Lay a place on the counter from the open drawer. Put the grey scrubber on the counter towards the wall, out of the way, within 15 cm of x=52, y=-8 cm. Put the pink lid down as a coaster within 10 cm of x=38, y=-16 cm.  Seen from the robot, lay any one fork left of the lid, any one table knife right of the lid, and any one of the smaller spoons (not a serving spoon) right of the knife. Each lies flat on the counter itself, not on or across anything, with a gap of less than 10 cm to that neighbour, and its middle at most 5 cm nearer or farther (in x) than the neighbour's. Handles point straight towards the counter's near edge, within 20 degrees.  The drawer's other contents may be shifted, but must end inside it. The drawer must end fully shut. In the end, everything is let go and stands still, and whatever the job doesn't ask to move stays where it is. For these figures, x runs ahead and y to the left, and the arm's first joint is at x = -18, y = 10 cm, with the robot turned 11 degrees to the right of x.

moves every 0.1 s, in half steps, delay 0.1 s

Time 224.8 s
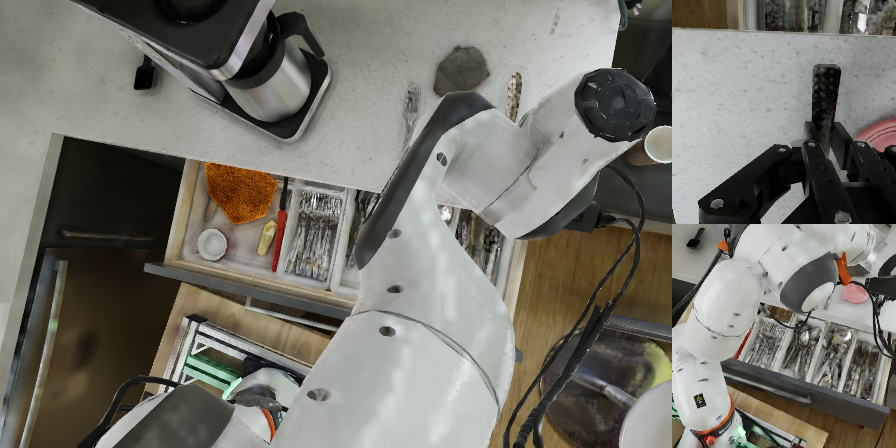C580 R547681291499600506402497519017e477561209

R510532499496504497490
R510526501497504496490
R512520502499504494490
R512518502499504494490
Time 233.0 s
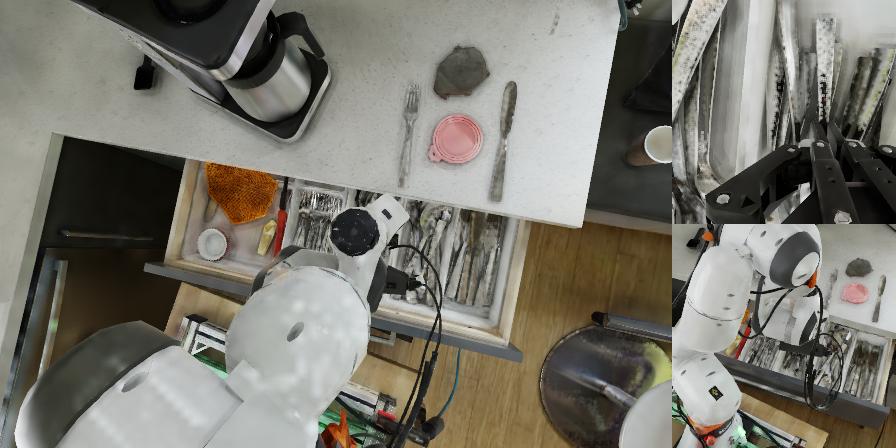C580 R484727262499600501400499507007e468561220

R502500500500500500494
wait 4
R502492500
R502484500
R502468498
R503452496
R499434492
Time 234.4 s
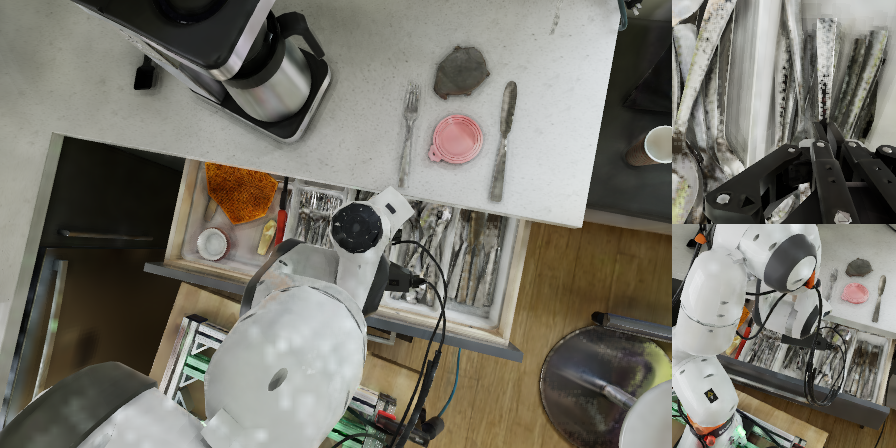C580 R486719265500600503400499509007e466557213

R486470470494496501494
R485480474
R485484476
R487486478
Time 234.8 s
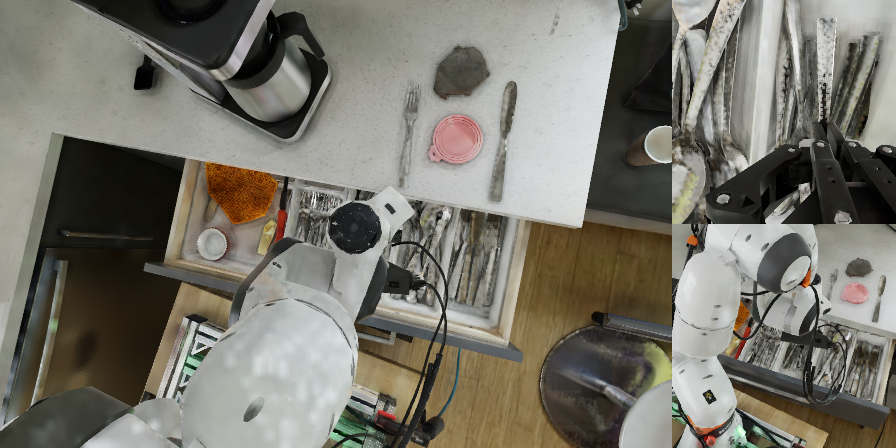C580 R486716264500600502400500509007e464554210

R487486478
R490486481
R494488487
R497490492
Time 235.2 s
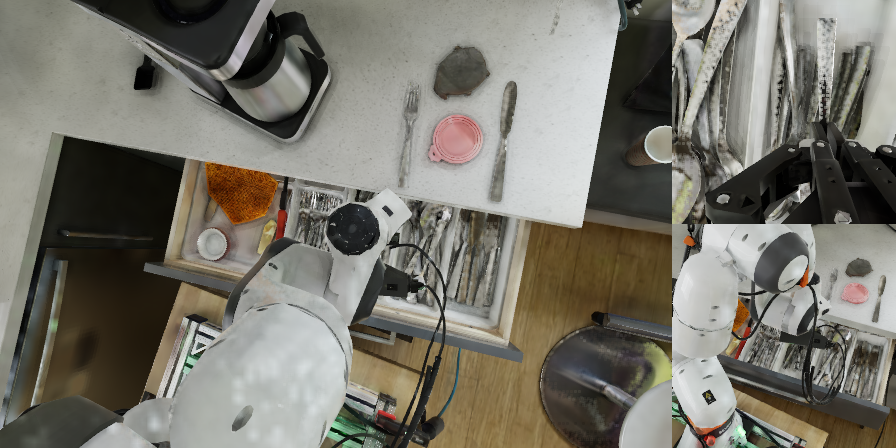C580 R485715261499600500400499507007e463553209

R498496498
hold
R502504502
R501504504
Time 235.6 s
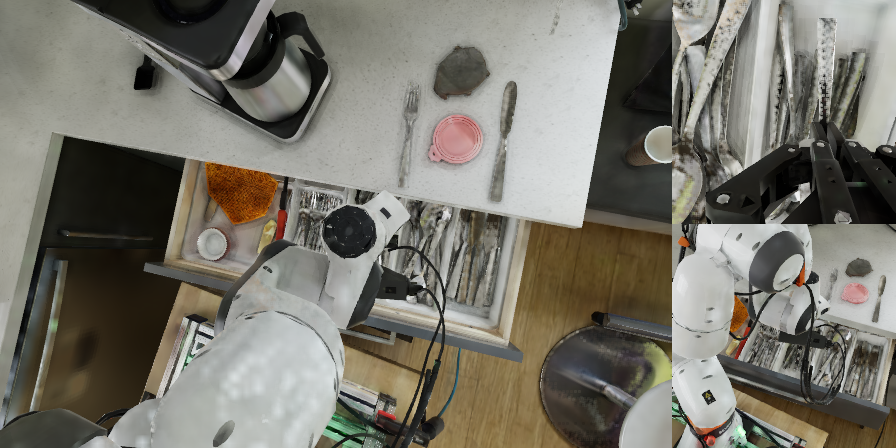C580 R485713260499600500400499507007e461552208

R501504504
R501504504
R501504504
R501504504
R501504504
R501504504
R500492498496506501494
R499480494492510501494
R502440484482518502494
R505400474473524503494
R522352475480520499494
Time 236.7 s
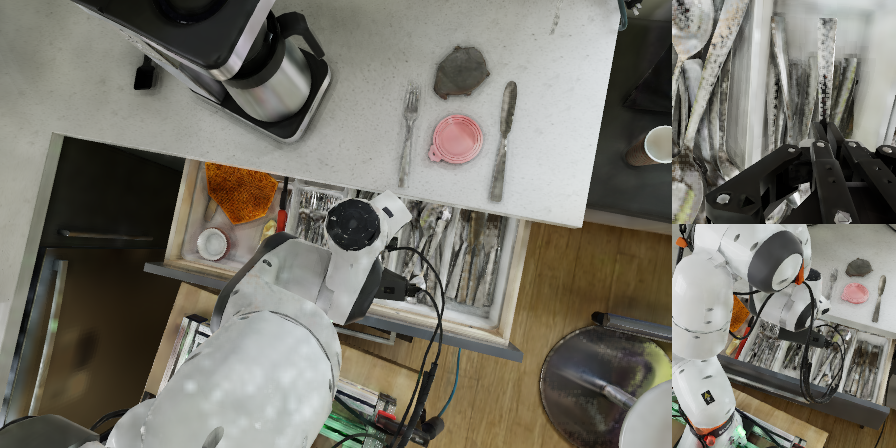C580 R484712259496600494401497513007e459550206

R537318479488512496494
R558314488495504495494
R572320493499500494494
R596362521
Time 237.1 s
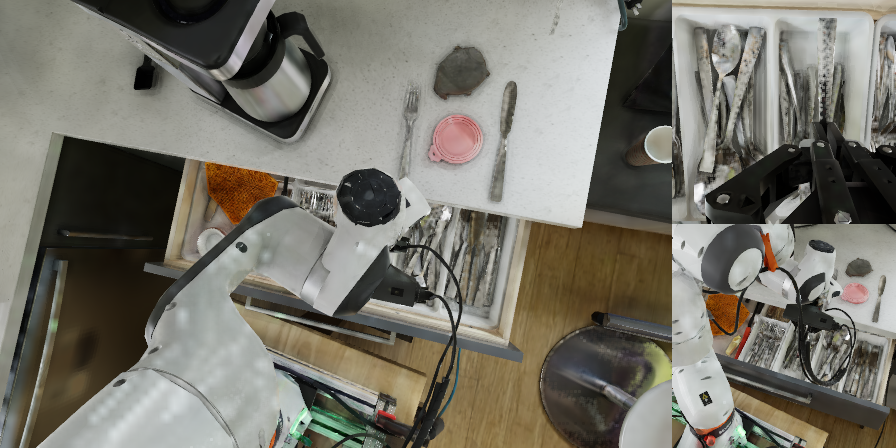C580 R489689257495599487402498520007e445544196

R615402546
R638452573
R656486589500500502494
R668512601
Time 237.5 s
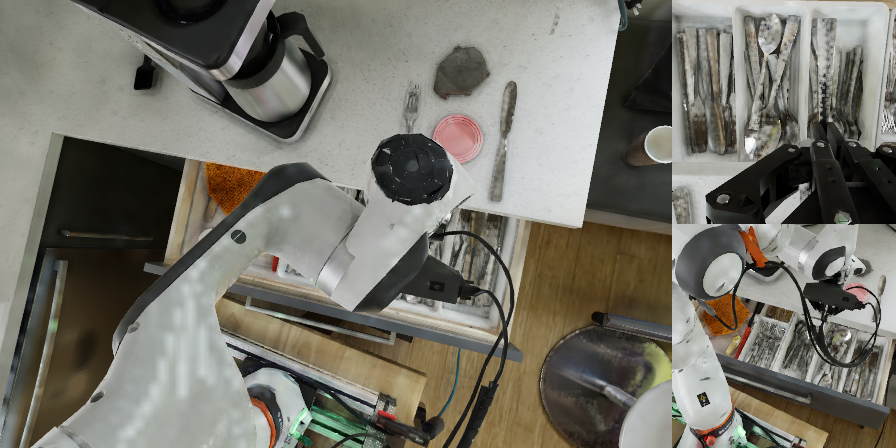C580 R504672263498599489402500520007e443543193

R673526608
R677530612498500502494
R678528615
R676524614
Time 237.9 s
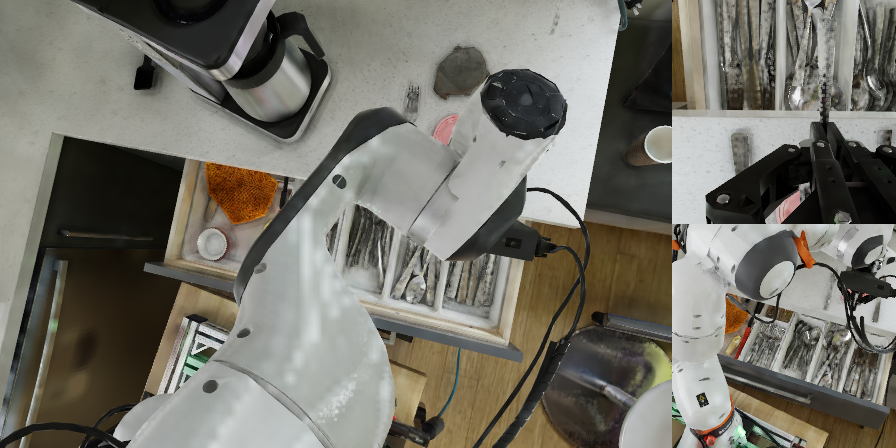C580 R527672278497599491402499521007e461550203

R674520614
R662520604498500498494
R646520598
R619528578
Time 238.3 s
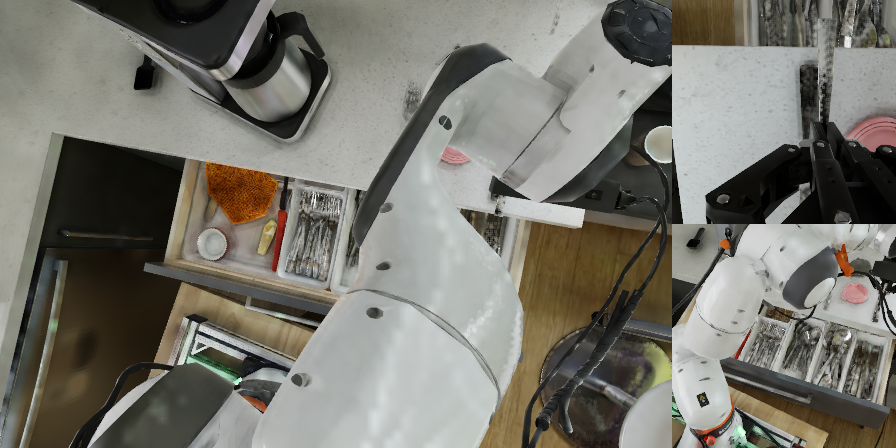C580 R549673292496600492402497521007e478564213

R596532563494498497494
R569544543495498495494
R549552529495498495494
R532556514493498495494
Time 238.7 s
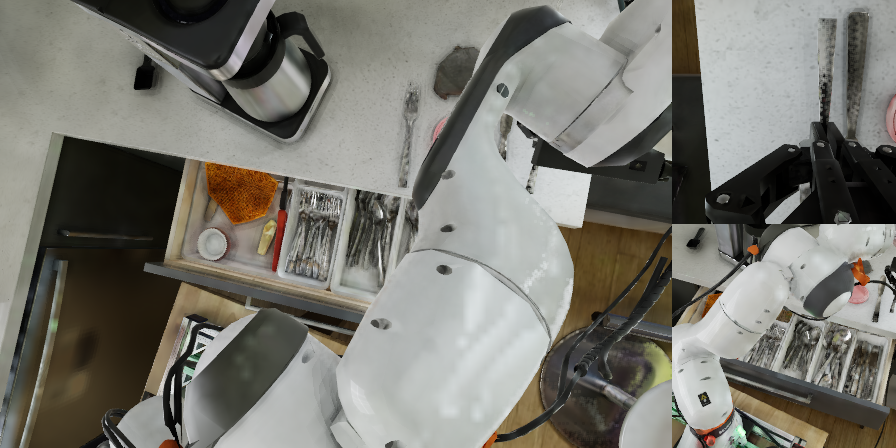C580 R560676301495600493402496521007e486577220

R522552505493498495494
R518544502493498493494
R516536500493498493494
R516528500493498491494
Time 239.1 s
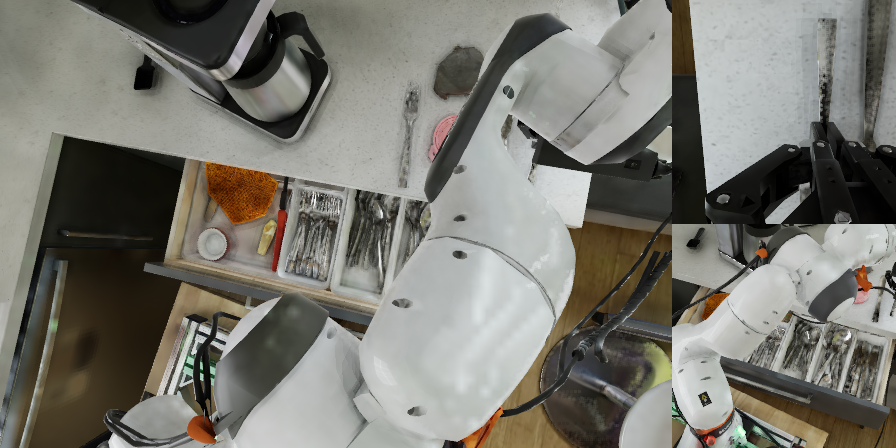C580 R562683302493599493402495521007e489582222

R518526500495500491494
R518520502495500491514
R518516502495500491514
R518514502495500489513
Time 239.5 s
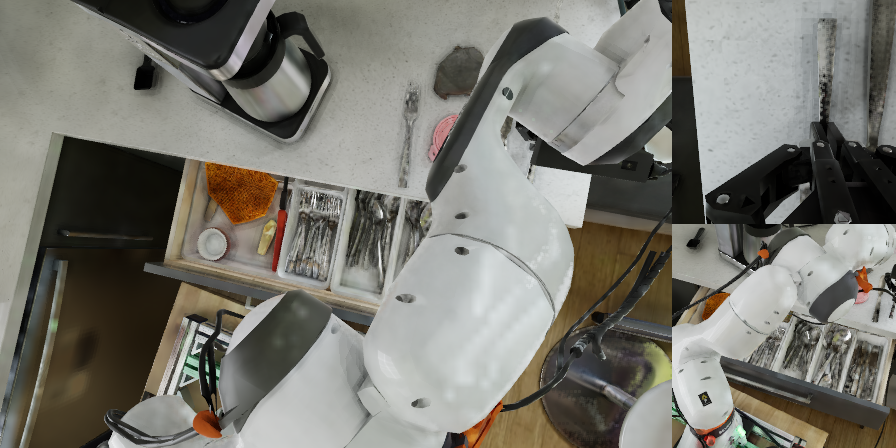C580 R562685301493599492402495521011e489583222

R516514502495500489500
R516514502495500491500
R516514502495500491500
R514512504497500492500
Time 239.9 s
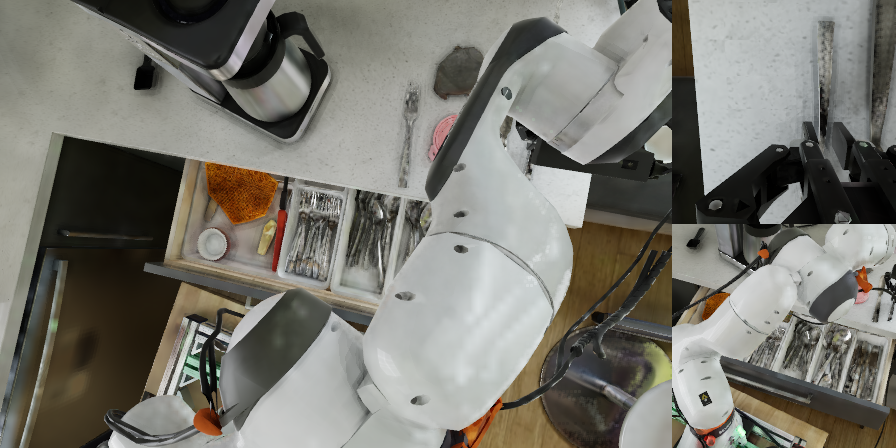C580 R562685301494599491402496520020e489584223

R510510503499502494500
R506506503
R504504501
R502504500
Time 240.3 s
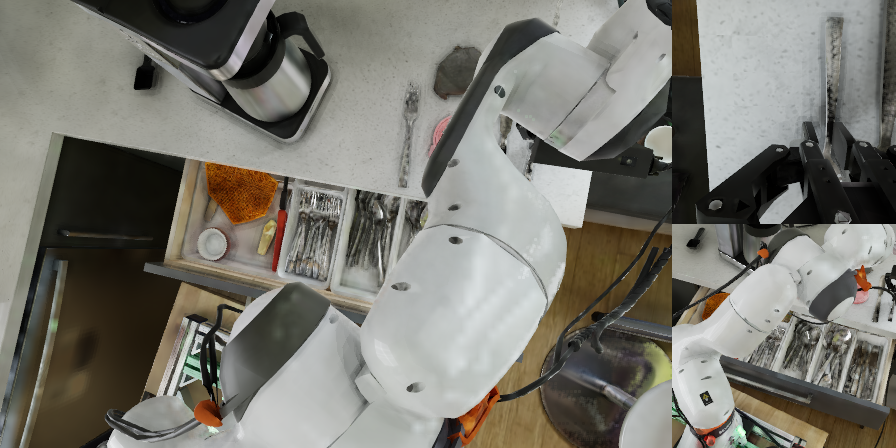C580 R563686302497599490402499520020e489585224

R500504500
R500504500
R500504500
R500504498
R500504498
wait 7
R498504500
R498490498
R498478498
R492462483
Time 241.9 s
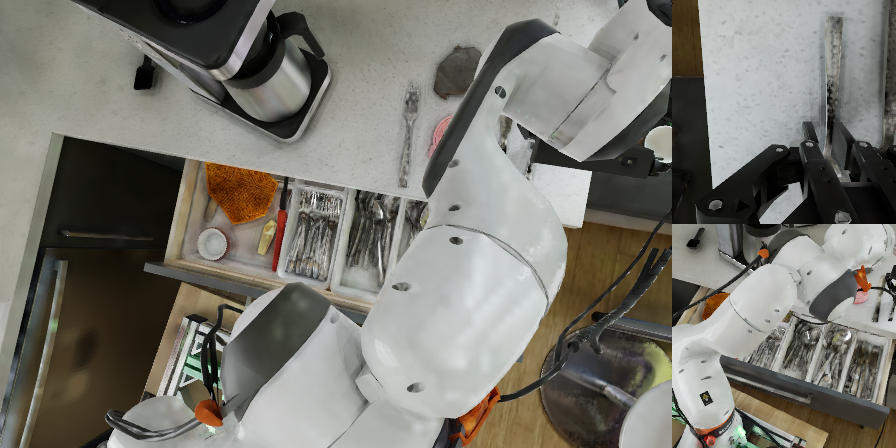C580 R564686302497599490402499521020e489584224

R486444468504498501500
R471444430506498499500
R454448393510498499500
R431456354512496500495
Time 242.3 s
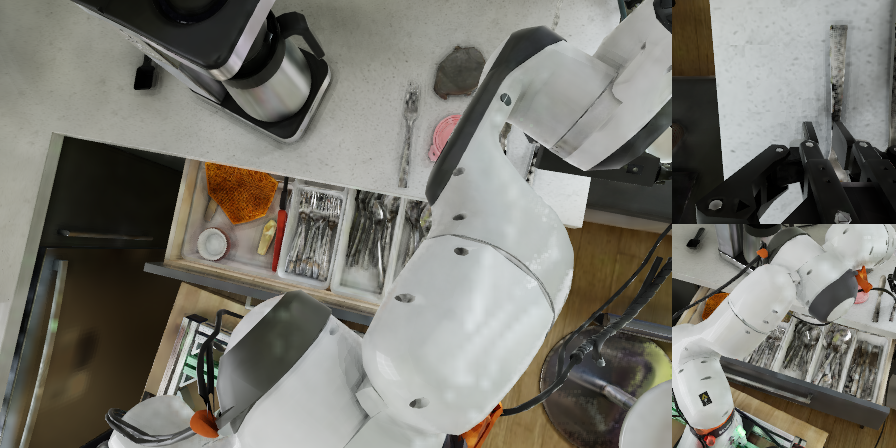C580 R566684299499600492402501522020e488581220

R412462325514496500495
R398466309516496500494
R384474297514496502500
R374484292514494502500
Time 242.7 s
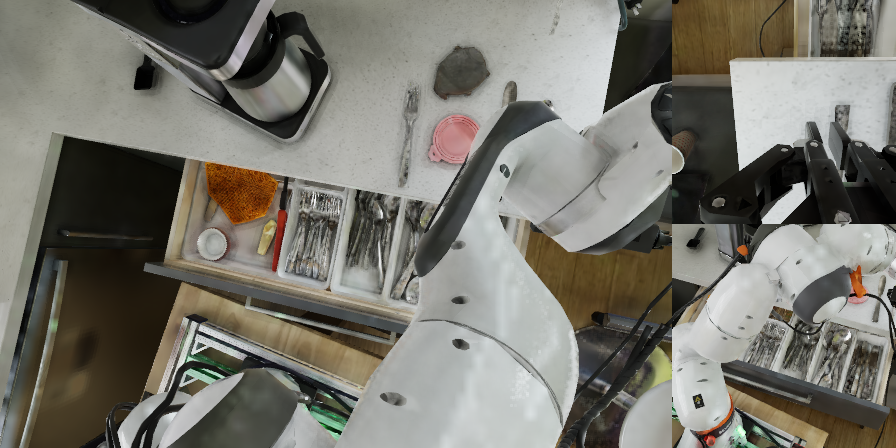C580 R564682279501600501403501523013e482565207

R376486296514494500500
R387480305516496498500
R396472313515496496500
R401470317515496494493
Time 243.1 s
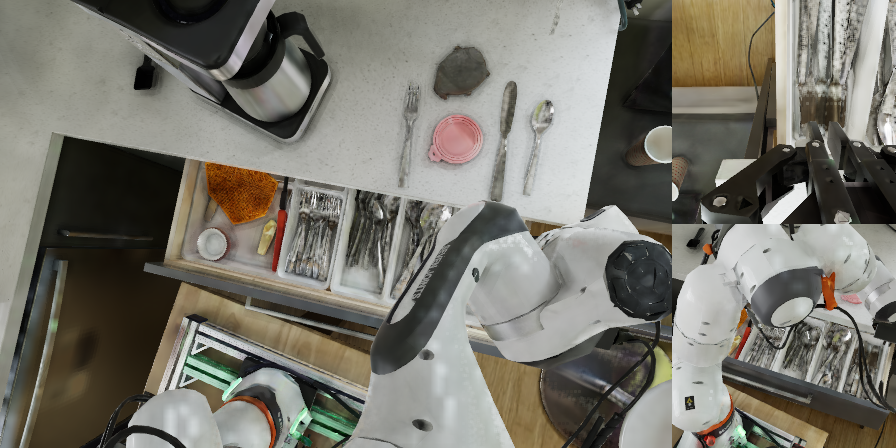C580 R552684251500600509403498522012e470552194

R407470322515496492493
R410472325515496492493
R414474325515496490500
R421484338515496490500
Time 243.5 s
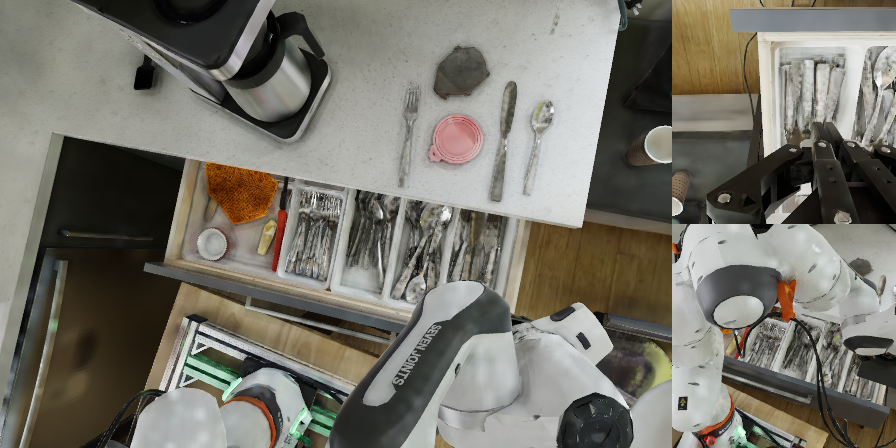C580 R542684225501599517403497522004e457545187

R427496353517494490500
R438528391515494492500
R452558423515494492500
R469588464513494494490
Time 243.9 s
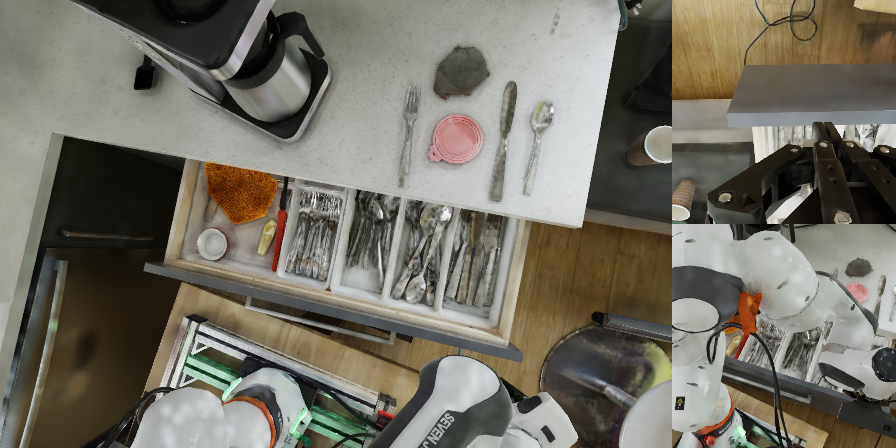C580 R533688202503597524403498523003e450543183

R483610492511494493497
R495608507509494495498
R504600517506494497500
R515570522506494497500
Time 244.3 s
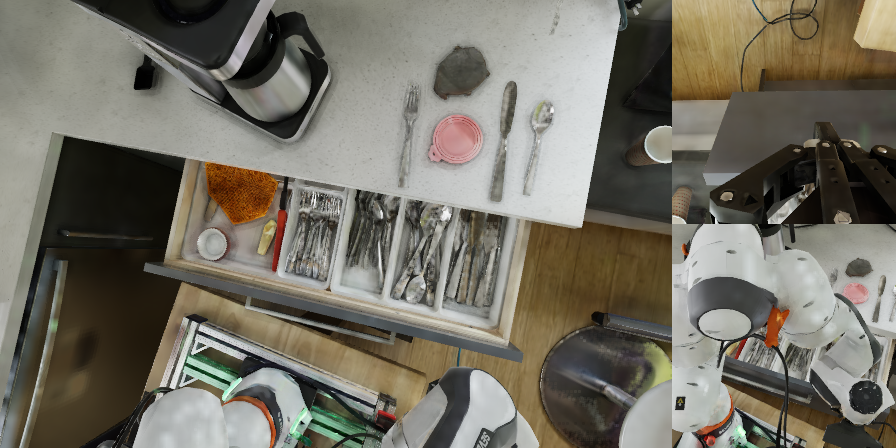C580 R528703197505596528403499523000e461546183

R521544525506494497500
R523518523507494495500
R523500521507496495500
R522488519505496493500
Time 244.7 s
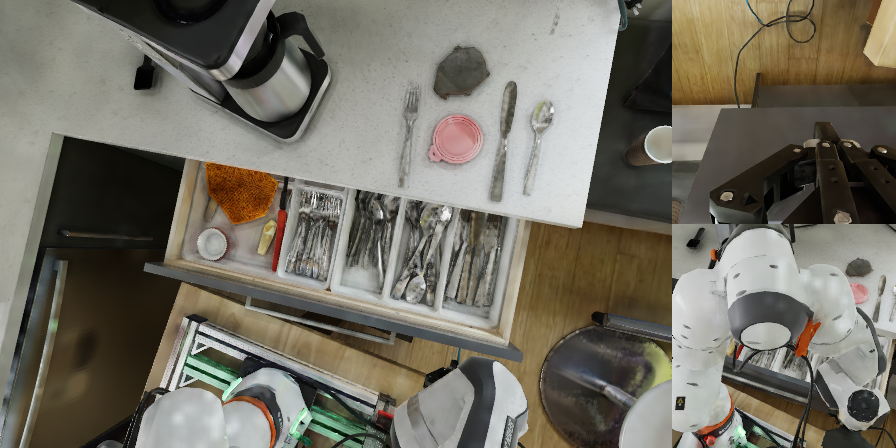C580 R528713198503596528402497522000e472551184

R520484519505498493500
R516482518505498495500
R514482518507496495500
R512484514507496495500
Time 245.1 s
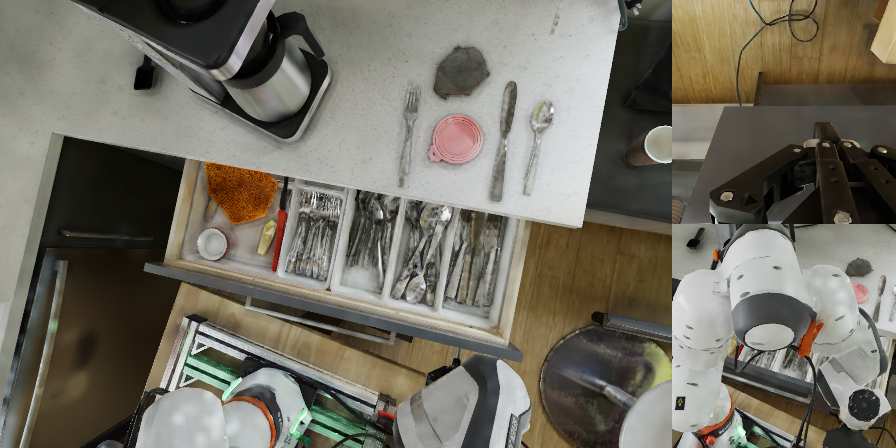C580 R529713199504596529402498521000e473552185

R507486511504498497500
R501488506e487494506
R497490506
R495492505
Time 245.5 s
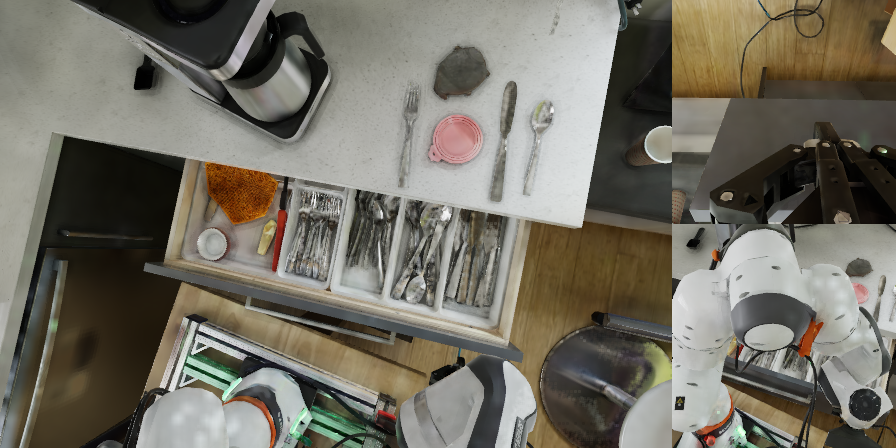C580 R531712200506595530402500520000e473551185

R495494505
R494498503
R494500499
R494502497
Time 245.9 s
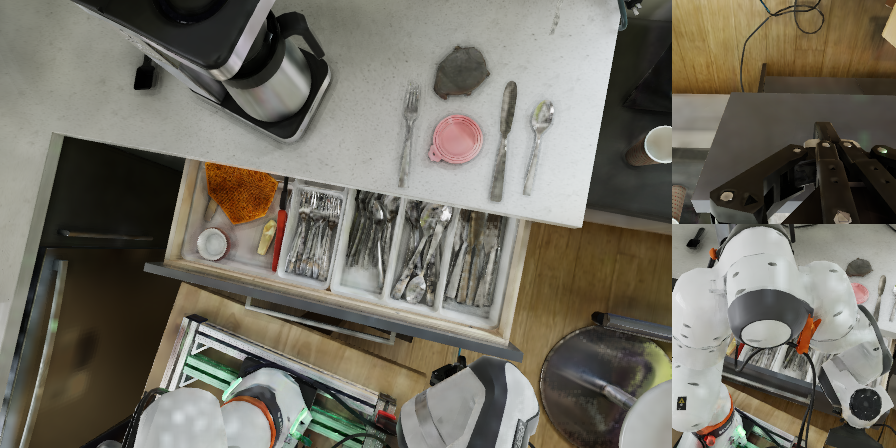C580 R531711201506595531402500520000e472551185

R494502497
R494502497
R496500499
hold
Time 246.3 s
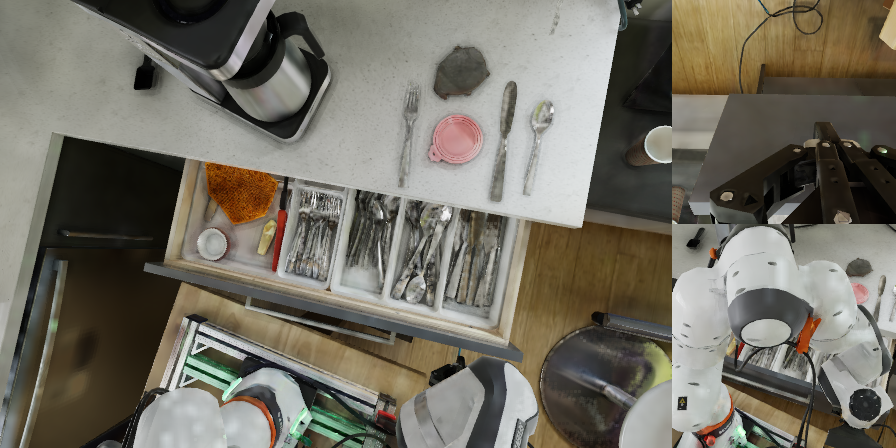C580 R530711200506595531402500520000e472551185

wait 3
R503500510502500500500
R505500523504500501500
R509502540506500499500
R513502554508502499500
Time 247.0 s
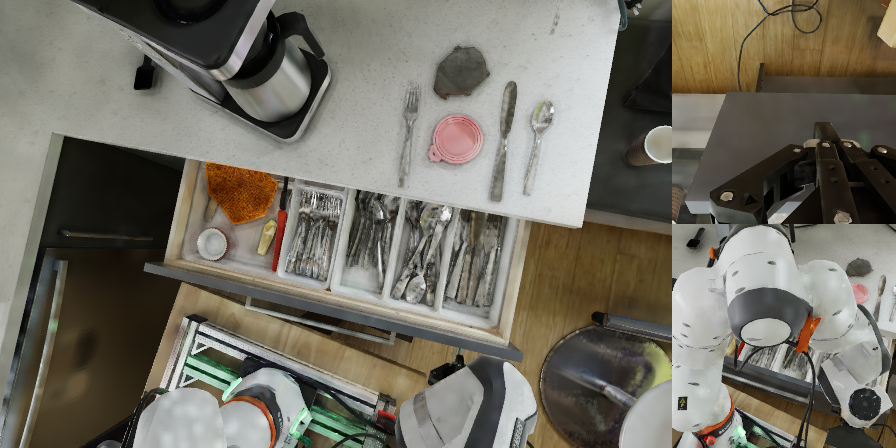C580 R530711201506595531402499520000e472551186

R520502565510500497500
R525504572513498496500
R531508587517498494500
R537510614523498495500
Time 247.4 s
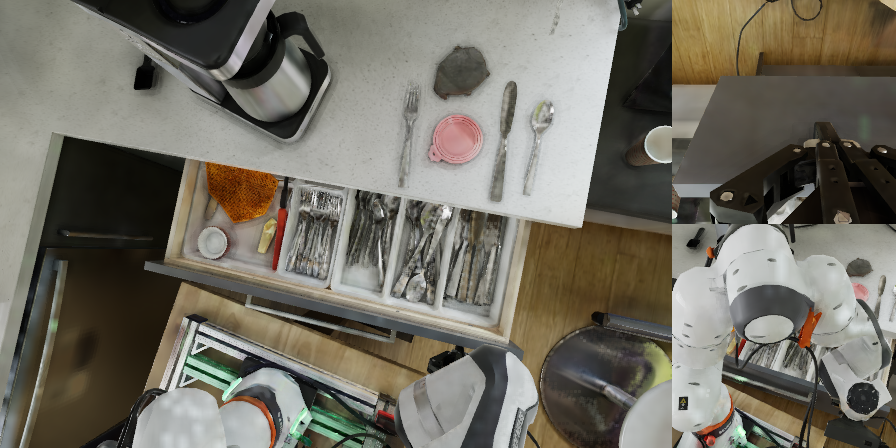C580 R530710208507594535402499521000e472551187

R543512635527498496500
R545514649531496496500
R546516653531496494500
R546518651531496494500
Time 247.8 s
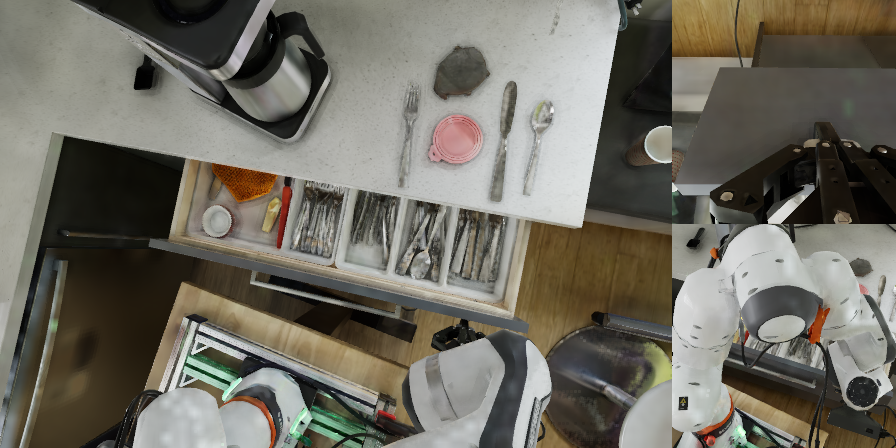C580 R533710223510589544402500521000e474553189

R543520645529498494500
R542524637529498496500
R541526629527498496500
R542528625527500496500e558554534
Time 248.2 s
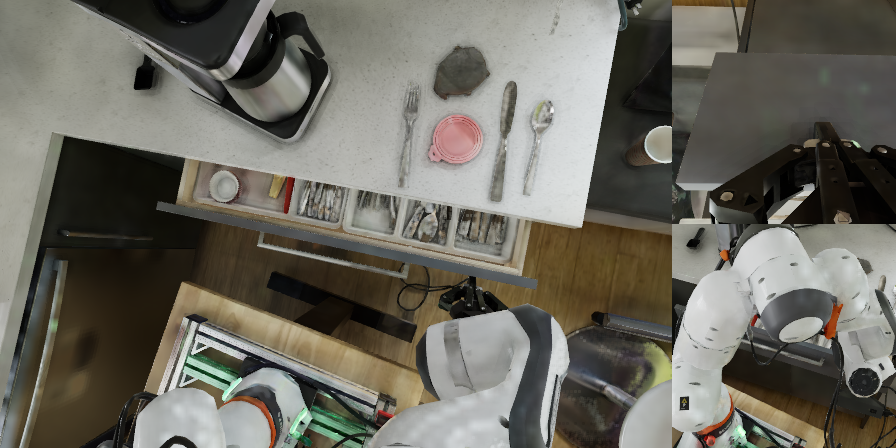C580 R537709243512581557402500520000e479557192

R539530616525500495500e556556538
R538532610523500497500
R534532591517500496500
R530532575510500497500
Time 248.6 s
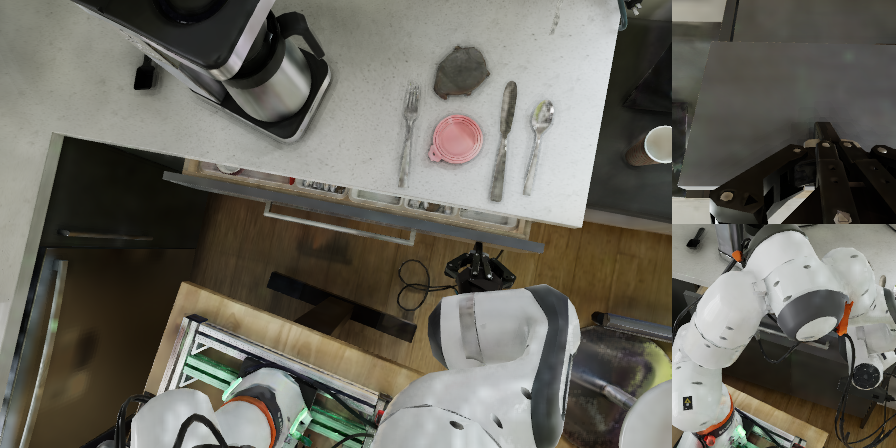C580 R541709260513573567402499520000e483561196

R526530560e529540538
R523528552e521536539
R522528549
R520526549
